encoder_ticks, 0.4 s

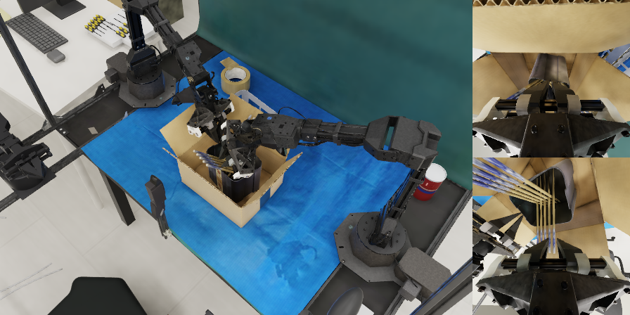R joints 18 0 17 1 45 138, -140 -49 194, -16 44 -88, -53 -79 -30, 15. L joints -9 4 20 1 47 169, -65 50 143, -4 -33 -94, 100 2 -5, 0. Camera -617 -523 1074, 46 41 -79, 67 -74 0
2254,2052,2240,2059,2560,3616,15,1945,2099,2273,2055,2578,3972,0

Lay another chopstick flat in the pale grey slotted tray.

2262,2092,2249,2054,2513,3628,16,1947,2107,2271,2052,2587,3974,0
